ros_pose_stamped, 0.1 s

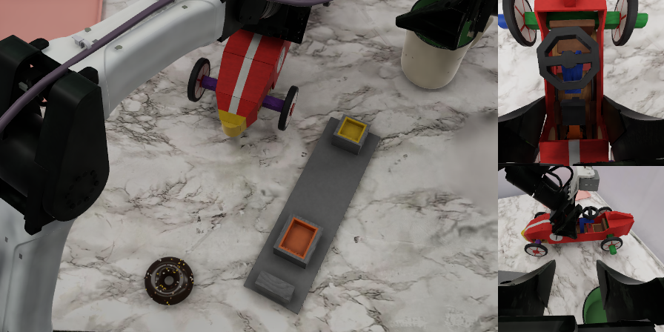R 463 -169 205, 33 94 -8, 94 -33 1, 61. L 519 19 104, 69 -18 -70, -29 -96 -5, 77. Camera 1 -1 697, 41 6 -91, 4 -100 -5
right_pose: {position: {x: 0.4630, y: -0.1685, z: 0.2047}, orientation: {x: -0.599, y: -0.429, z: -0.555, w: 0.386}}
right_gripper: {position: 0.0615}
left_pose: {position: {x: 0.5187, y: 0.0192, z: 0.1038}, orientation: {x: 0.910, y: -0.143, z: 0.387, w: 0.036}}
left_gripper: {position: 0.0772}

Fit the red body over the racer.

right_pose: {position: {x: 0.4636, y: -0.1716, z: 0.2027}, orientation: {x: -0.602, y: -0.425, z: -0.555, w: 0.387}}
right_gripper: {position: 0.0623}
left_pose: {position: {x: 0.5095, y: 0.0134, z: 0.0787}, orientation: {x: 0.917, y: -0.165, z: 0.359, w: 0.062}}
left_gripper: {position: 0.0648}
